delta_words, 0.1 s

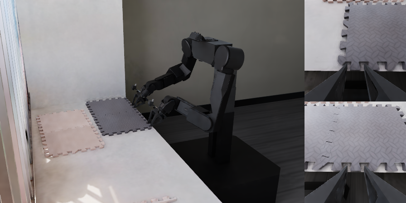R -122 784 2079, -66 71 -25, -36 0 93, 41. L -8 783 1772, -66 71 -26, -36 1 93, 42. Base. Camera 801, 0 34 94, 100 0 0

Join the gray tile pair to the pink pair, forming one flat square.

R open 1 L down 1 away 1 tipaway 0 close 1 B500500500
